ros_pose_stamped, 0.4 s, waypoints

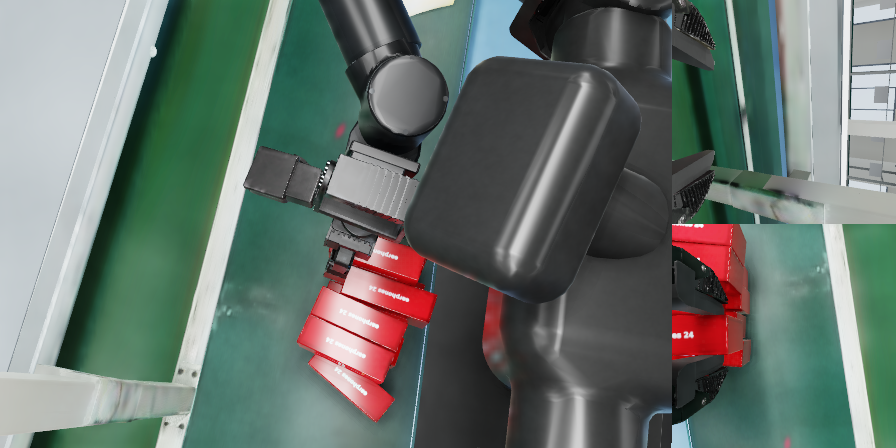R 212 -35 140, 11 -2 -99, -15 -99 0, 40. L 374 339 279, 93 -24 -27, -25 -97 2, 82. Camera 183 174 994, 5 -26 -96, -98 -19 0
right_pose: {position: {x: 0.2121, y: -0.0346, z: 0.1397}, orientation: {x: 0.996, y: -0.074, z: 0.055, w: 0.005}}
right_gripper: {position: 0.0399}
left_pose: {position: {x: 0.3736, y: 0.3392, z: 0.2790}, orientation: {x: 0.791, y: -0.093, z: 0.599, w: 0.083}}
left_gripper: {position: 0.0824}

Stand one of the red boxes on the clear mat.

right_pose: {position: {x: 0.2174, y: -0.0550, z: 0.1554}, orientation: {x: 0.996, y: -0.074, z: 0.056, w: 0.004}}
right_gripper: {position: 0.0202}
